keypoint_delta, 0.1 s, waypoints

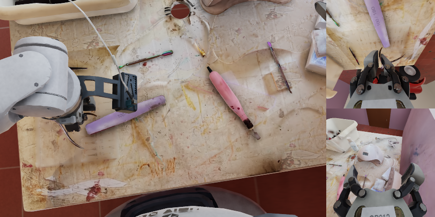R 275 665 357, -38 29 88, 92 1 39, 126. L -204 798 174, 1 100 0, 4 0 -100, 5. Camera 859, -6 97 22, 100 6 0

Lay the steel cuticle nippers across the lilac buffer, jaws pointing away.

L516501494495500505504500495
